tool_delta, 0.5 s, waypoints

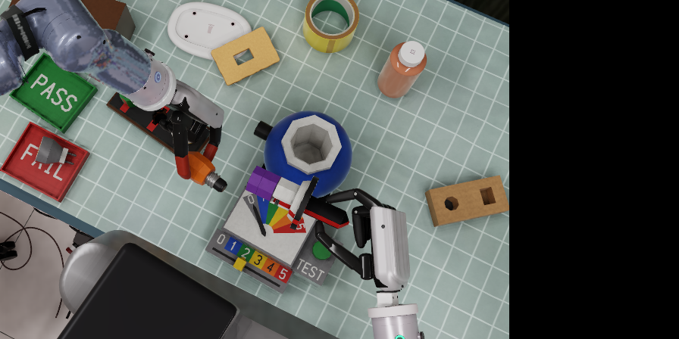R 93 815 125, -90 -2 45, 44 -23 87, 25, tips -12 73 144, -28 113 143, -27 76 81, -46 83 80, -63 89 75. L -82 848 195, 19 44 -88, 47 74 48, 34, tips 13 67 143, 28 117 141, 26 80 79, 43 81 74, 61 89 69. Camera 1109, 0 98 22, 100 0 0

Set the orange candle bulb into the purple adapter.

R503499500500501488475t500500500i500500500 L484493493503489484466t500500500i500500500
